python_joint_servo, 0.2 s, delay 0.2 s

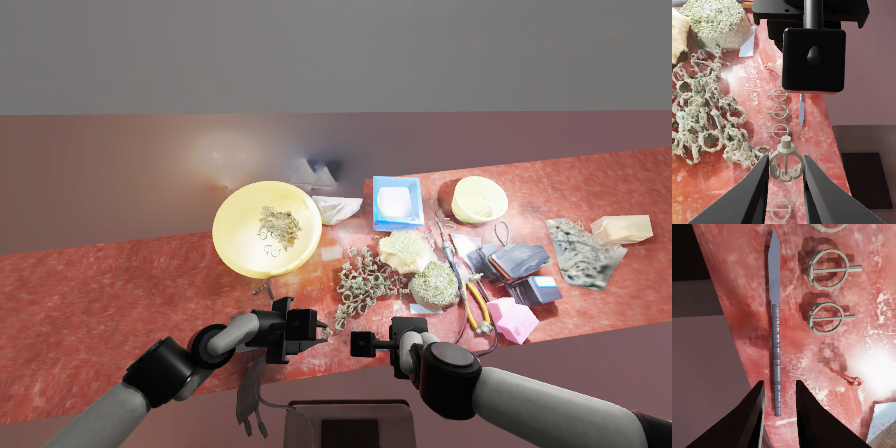R joints -61 34 -86 -102 20 58 -34, 368 -86 31, -1 0 -100, 100 -5 -1, 19. L joints -22 63 -41 -114 23 4 -54, 392 77 111, -2 -82 -58, -100 2 1, 21. Camera 352 49 632, 46 0 -89, 0 -100 0
right.servo_j([-1.060, 0.586, -1.509, -1.776, 0.347, 1.016, -0.598])
right.gripper.move(0.019)
left.servo_j([-0.392, 1.096, -0.717, -1.995, 0.410, 0.071, -0.936])
left.gripper.move(0.021)

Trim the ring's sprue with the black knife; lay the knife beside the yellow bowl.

right.servo_j([-1.057, 0.566, -1.520, -1.763, 0.344, 1.010, -0.587])
left.gripper.move(0.016)
